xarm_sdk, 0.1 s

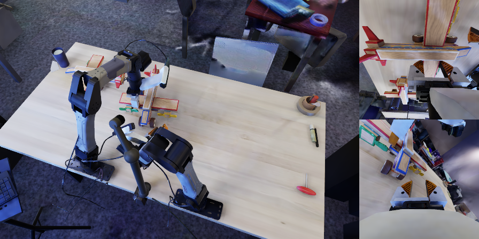R 252 11 72, 97 -13 -19, 5 -68 73, 51. L 362 166 100, -1 0 -100, -98 -18 1, 63. Camera -246 -248 1037, 51 17 -85, 32 -95 0
right.set_servo_cartesian([252.0, 10.7, 71.8, 104.7, -40.9, 72.8])
right.set_gripper_position(452)
left.set_servo_cartesian([362.2, 166.3, 99.9, 179.5, -0.2, -79.4])
left.set_gripper_position(557)

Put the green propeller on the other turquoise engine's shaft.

right.set_servo_cartesian([252.0, 10.7, 71.9, 104.7, -40.9, 72.8])
right.set_gripper_position(456)
left.set_servo_cartesian([362.5, 164.5, 91.5, 178.9, -0.4, -79.4])
left.set_gripper_position(198)
